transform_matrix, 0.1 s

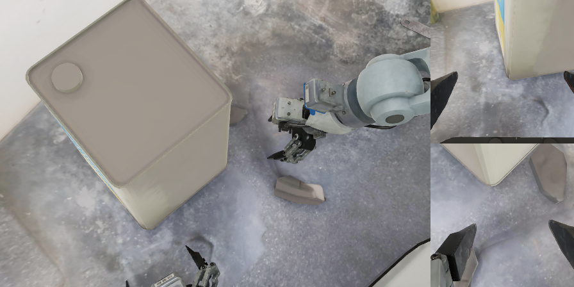R 356 -104 86, 36 36 -86, 73 -68 2, 75. L 291 206 221, 79 -13 -60, -16 -99 0, 101. Camera 155 203 1102, 24 -21 -95, -64 -76 0
right matrix: 0.581 0.730 0.360 0.356 0.632 -0.684 0.365 -0.104 0.512 0.016 -0.859 0.086; gripper: 0.075
left matrix: 0.589 -0.162 0.792 0.291 -0.097 -0.987 -0.130 0.206 0.803 0.000 -0.597 0.221; gripper: 0.101

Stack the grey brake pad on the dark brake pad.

right matrix: 0.658 0.635 0.404 0.292 0.547 -0.772 0.323 -0.102 0.517 0.008 -0.856 0.091; gripper: 0.079
